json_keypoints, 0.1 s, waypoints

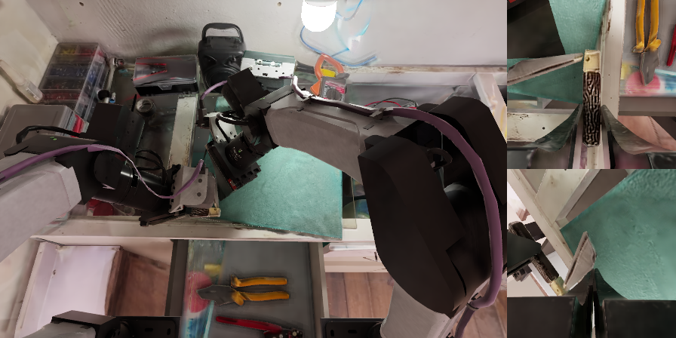R 266 61 31, -16 62 -77, 57 -58 -58, 0. L 221 121 57, 0 -63 -78, -100 -1 0, 18. Camera 77 -7 568, 41 1 -91, 1 -100 0
{"right": {"points": [285.6, -12.9, 123.4, 260.1, 66.9, 36.9, 271.6, 55.4, 25.3]}, "left": {"points": [220.4, 196.3, 150.2, 201.4, 120.8, 57.0, 239.7, 121.0, 56.8]}}

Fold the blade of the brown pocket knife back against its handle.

{"right": {"points": [289.6, 32.3, 126.4, 266.4, 112.7, 39.8, 277.9, 101.2, 28.3]}, "left": {"points": [219.3, 195.2, 149.5, 209.6, 118.8, 56.9, 229.6, 119.0, 56.8]}}
